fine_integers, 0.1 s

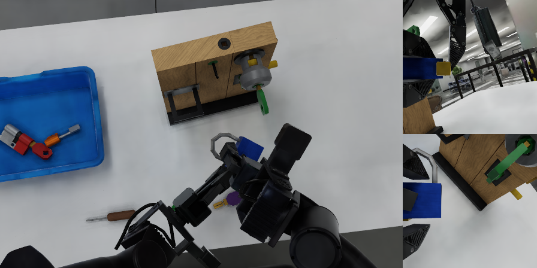R 401 -73 166, 49 0 -87, -50 -82 -28, 67. L 390 -61 164, 58 -81 2, 27 17 -95, 28. Camera 233 38 1178, 22 -2 -98, -11 -99 0
40091,-7335,16589,-27723,8649,-7300,6671,38972,-6137,16384,-2758,18143,-16663,2794

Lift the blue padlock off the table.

38987,-7413,18560,-27740,8657,-7309,6722,38972,-6137,16384,-2758,18143,-16663,0
